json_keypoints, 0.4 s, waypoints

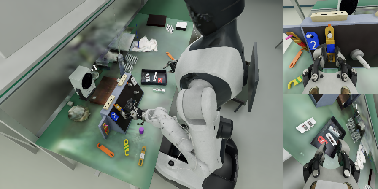R 260 -289 128, 71 41 -57, 70 -46 55, 35. L 377 191 140, 96 6 -28, 6 -100 -1, 23. Camera 48 628 995, 26 -56 -79, -91 -41 0
{"right": {"points": [174.2, -337.8, 196.3, 240.8, -276.6, 112.8, 279.2, -301.7, 143.1]}, "left": {"points": [261.8, 184.0, 173.7, 378.1, 169.1, 140.2, 375.7, 212.5, 140.6]}}

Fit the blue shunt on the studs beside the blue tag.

{"right": {"points": [174.2, -337.8, 196.3, 240.6, -276.5, 112.6, 279.3, -301.8, 143.2]}, "left": {"points": [265.6, 184.1, 171.5, 381.3, 181.0, 138.3, 380.2, 201.0, 138.4]}}
